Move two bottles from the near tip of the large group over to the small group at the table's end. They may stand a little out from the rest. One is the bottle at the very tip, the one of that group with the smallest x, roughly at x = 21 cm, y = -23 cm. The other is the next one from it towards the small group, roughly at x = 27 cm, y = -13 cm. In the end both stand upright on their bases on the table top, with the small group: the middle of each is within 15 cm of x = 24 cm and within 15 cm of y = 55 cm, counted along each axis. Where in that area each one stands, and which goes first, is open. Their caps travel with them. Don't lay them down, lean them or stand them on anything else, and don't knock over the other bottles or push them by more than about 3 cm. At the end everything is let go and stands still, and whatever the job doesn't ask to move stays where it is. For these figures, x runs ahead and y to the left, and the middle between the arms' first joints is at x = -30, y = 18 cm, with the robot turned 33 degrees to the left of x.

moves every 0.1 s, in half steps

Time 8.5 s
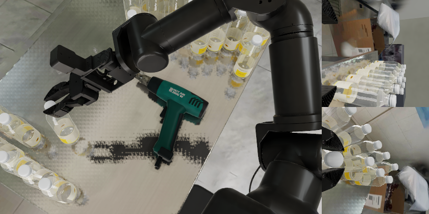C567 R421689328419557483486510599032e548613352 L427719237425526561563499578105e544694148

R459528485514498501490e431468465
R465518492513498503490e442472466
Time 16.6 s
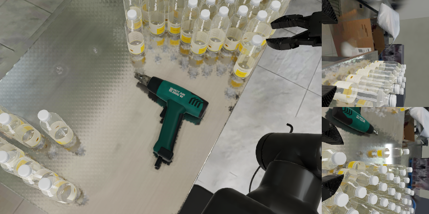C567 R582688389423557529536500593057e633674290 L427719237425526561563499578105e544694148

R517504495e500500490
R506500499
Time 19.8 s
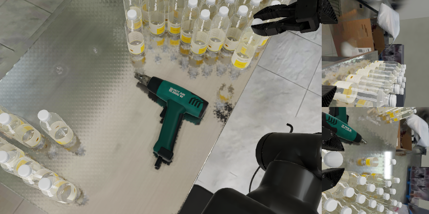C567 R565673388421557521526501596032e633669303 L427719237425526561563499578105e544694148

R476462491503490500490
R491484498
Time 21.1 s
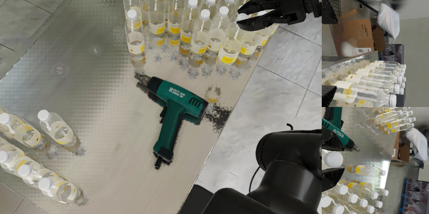C567 R551667387418556512512497599032e632665312 L427719237425526561563499578105e544694148

R378482489509468502490e479474568
R360482477509462505490e471468577
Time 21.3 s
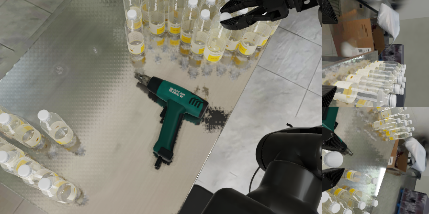C567 R537666386417555504500494600032e629662319 L427719237425526561563499578105e544694148

R346480465509458505490e462462582
R337482451506458505490e452456588
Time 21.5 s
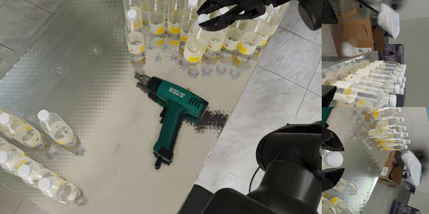C567 R521664382416553493485491598032e625658327 L427719237425526561563499578105e544694148

R331484433506456505490e441450589
R332488416505456507490e432446584
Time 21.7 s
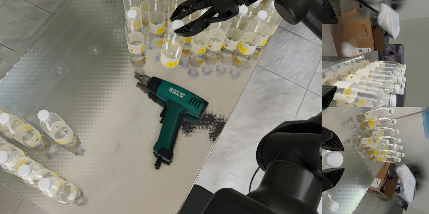C567 R504662374417552480470488595032e619653336 L427719237425526561563499578105e544694148

R336492401501458506490e422442581
R344498387497460503490e413438576
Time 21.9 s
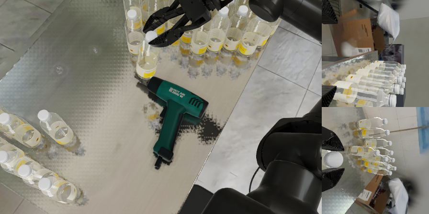C567 R487661363419550468457488589032e611647345 L427719237425526561563499578105e544694148

R353506379496464502490e405434567
R366512374493468502490e399434555
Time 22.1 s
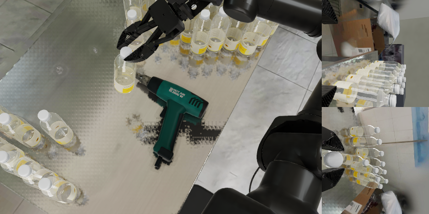C567 R472661350423548457446489584032e601640351 L427719237425526561563499578105e544694148

R378526374493472499490e394434545
R391536377491476495490e387436535
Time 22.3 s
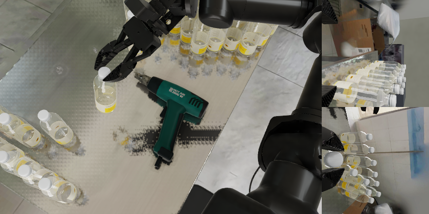C567 R460665337428547449439492579032e590633355 L427719237425526561563499578105e544694148

R402538385492482494490e387432522
R411542397495488493490e389436510
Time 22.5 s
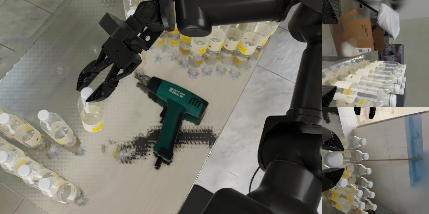C567 R450668325432547443434496575032e578627357 L427719237425526561563499578105e544694148

R424550410496494492490e392442500
R432556422498498490490e395446490
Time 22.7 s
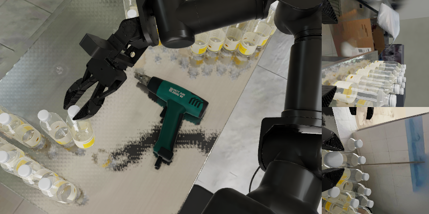C567 R444672318434547442433498574032e569622358 L427719237425526561563499578105e544694148

R441556437500502490490e401450482
R446556452502504491490e409456476
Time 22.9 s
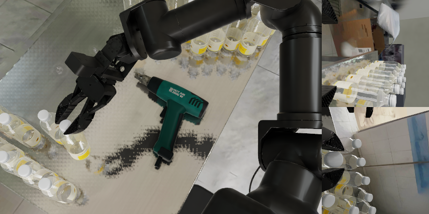C567 R436680309436550442434502575032e557616355 L427719237425526561563499578105e544694148

R452552464505506494490e417462472
R458550476508508493490e427468469
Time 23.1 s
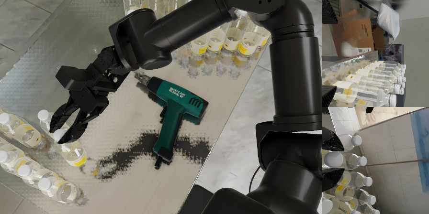C567 R432686306436553445436503577032e549613352 L427719237425526561563499578105e544694148

R464542484507508495490e437472470
R468532492507506498490e447478473
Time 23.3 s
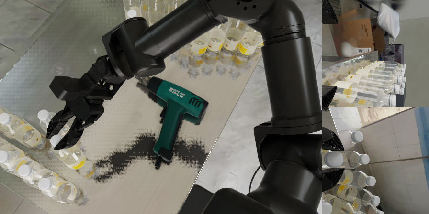C567 R428691304436556447438502578032e542610350 L427719237425526561563499578105e544694148

R474524500507506498490e459484477
R479516504506506499490e471488482
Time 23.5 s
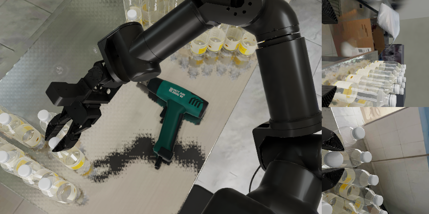C567 R427694304435558450440502580032e539609347 L427719237425526561563499578105e544694148

R486506502e483492489
R490496502e494496495
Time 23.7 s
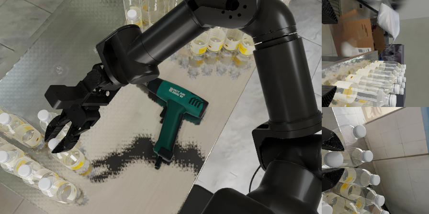C567 R426695303435558451440501580032e537608346 L427719237425526561563499578105e544694148

R493492505
R493490505
R495490503
R495490503
R495490503
R493490502
R493490502
